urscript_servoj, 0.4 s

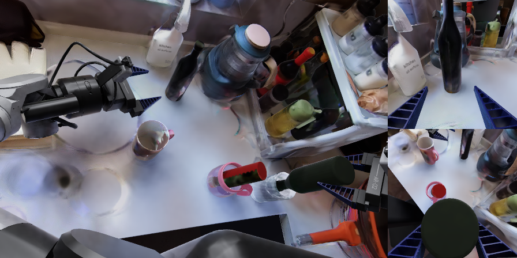R joints 4 -84 -26 -131 -114 69 -125, 296 -209 270, 24 63 -74, 94 -34 2, 64. L joints -22 64 -48 -78 12 -40 49, 453 210 105, 64 -76 -14, -77 -64 0, 80. Camera 63 243 709, 44 -25 -86, 19 -91 36
servoj([0.0767, -1.4624, -0.4467, -2.2884, -1.9852, 1.2020, -2.1812]) # right
rq_move(97) # right
servoj([-0.3832, 1.1150, -0.8343, -1.3572, 0.2160, -0.6955, 0.8555]) # left
rq_move(58) # left

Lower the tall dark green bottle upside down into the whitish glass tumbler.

servoj([0.1031, -1.4203, -0.3096, -2.2997, -1.8827, 1.1208, -2.2337]) # right
rq_move(198) # right
